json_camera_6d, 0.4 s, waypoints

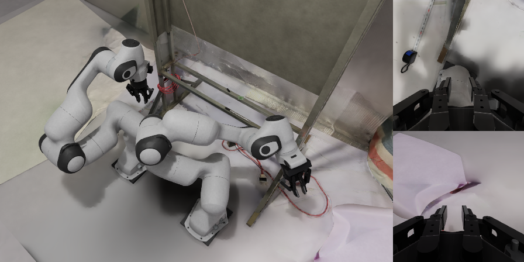R 411 239 1121, 38 87 30, -91 41 -3, 24. L -266 -154 1380, -2 60 80, 97 20 -12, 27. Camera 1383, 0 -58 -82
{"right": {"position": [0.411, 0.239, 1.121], "rotation": [0.153, 0.261, -0.953, -0.910, 0.412, -0.033], "gripper": 0.024}, "left": {"position": [-0.266, -0.154, 1.380], "rotation": [0.232, -0.778, 0.584, 0.973, 0.197, -0.124], "gripper": 0.027}}

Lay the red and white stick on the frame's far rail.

{"right": {"position": [0.517, 0.329, 1.056], "rotation": [0.068, 0.230, -0.971, -0.946, 0.325, 0.010], "gripper": 0.024}, "left": {"position": [-0.143, -0.108, 1.395], "rotation": [-0.013, -0.967, 0.256, 0.988, 0.028, 0.155], "gripper": 0.027}}
